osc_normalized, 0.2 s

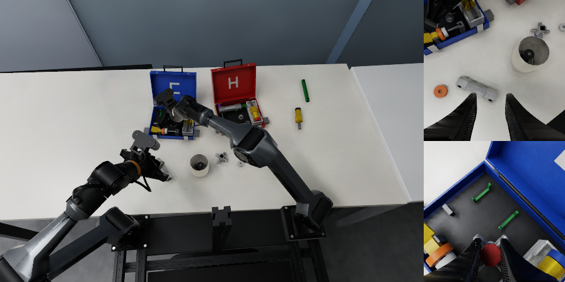R 419 151 54, 38 31 -87, 63 -77 0, 20. L 175 182 175, 44 -35 -83, -57 -82 4, 30. Camera -153 26 922, 47 -3 -88, -5 -100 0

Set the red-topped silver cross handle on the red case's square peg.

[0.002, -0.193, 0.210, 0.035, 0.015, -0.227, 0.88, 0.000, 0.000, 0.000, 0.000, 0.000, 0.000, 0.40]
